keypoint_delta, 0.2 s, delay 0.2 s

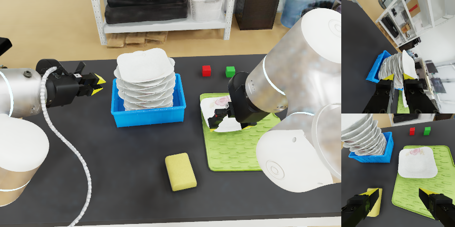R 139 557 498, -26 90 34, 95 18 24, 85. L -208 484 586, 49 49 72, 57 -81 16, 16. Camera 686, -2 71 70, 100 3 0

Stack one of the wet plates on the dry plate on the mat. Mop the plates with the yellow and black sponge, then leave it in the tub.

R433506475521518482523501483 L526500487489490511505488506
